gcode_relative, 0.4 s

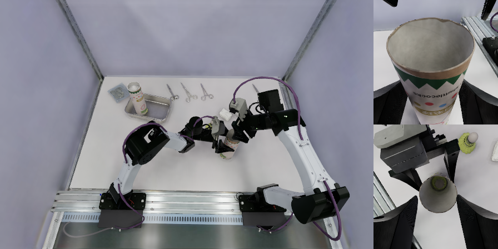R 238 -177 236, 31 61 -73, 88 -47 -2, 56. L 239 -180 131, -15 -99 1, -99 15 -1, 64. Camera -171 16 963, 52 1 -86, 1 -100 -1

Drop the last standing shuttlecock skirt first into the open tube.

T1 G91 G1 X51.6 Y-7.7 Z15.0 A2.8 B-1.9 C4.6 S56.4
T2 G91 G1 X0.0 Y0.6 Z0.0 A0.0 B0.0 C0.0 S50.4
